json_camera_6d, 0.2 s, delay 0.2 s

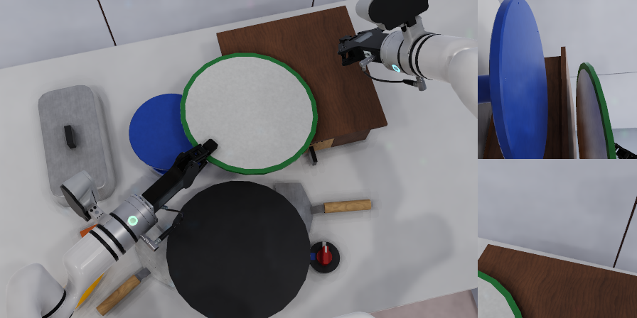R 172 -188 957, -35 -26 90, 84 -51 18, 0. L -44 -18 927, 68 -64 36, 10 -41 -91, 5. Camera 1024, 0 -33 -94
{"right": {"position": [0.172, -0.188, 0.957], "rotation": [-0.412, -0.822, -0.393, 0.842, -0.509, 0.182], "gripper": 0.000}, "left": {"position": [-0.044, -0.018, 0.927], "rotation": [-0.730, -0.648, 0.217, 0.097, -0.413, -0.905], "gripper": 0.005}}

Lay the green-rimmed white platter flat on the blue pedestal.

{"right": {"position": [0.172, -0.188, 0.958], "rotation": [-0.411, -0.822, -0.393, 0.842, -0.508, 0.183], "gripper": 0.000}, "left": {"position": [-0.097, -0.009, 0.905], "rotation": [-0.854, -0.492, 0.171, 0.052, -0.408, -0.912], "gripper": 0.000}}
